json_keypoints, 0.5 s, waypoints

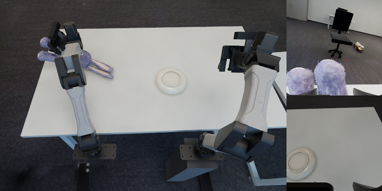R 302 -341 269, 75 -1 -67, -1 -100 0, 74. L 572 553 131, 16 98 -14, 96 -12 25, 72. Camera -184 33 846, 51 -1 -86, 1 -100 1
{"right": {"points": [212.5, -340.1, 348.8, 302.3, -294.1, 268.7, 301.5, -388.1, 269.0]}, "left": {"points": [552.4, 435.7, 147.3, 615.6, 547.4, 142.2, 527.7, 558.5, 119.0]}}

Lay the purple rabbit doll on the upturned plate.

{"left": {"points": [551.0, 440.3, 147.5, 613.9, 552.2, 143.1, 526.3, 563.2, 119.7]}}
